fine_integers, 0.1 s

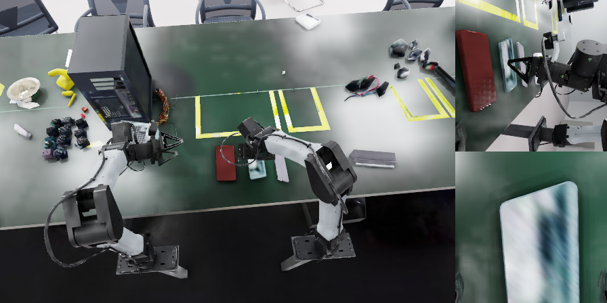R 367 -106 53, 32 1 -95, -4 -100 -2, 97. L 338 187 196, 26 -91 -33, -8 -36 93, 97. Camera -127 23 946, 50 -2 -86, -7 -100 -2
36661,-10629,5305,-30857,701,-5113,9707,33810,18727,19582,19123,1011,3124,9749

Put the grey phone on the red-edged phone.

37239,-10814,6546,-30368,215,-5449,9798,33799,18715,19604,19115,1007,3122,9786
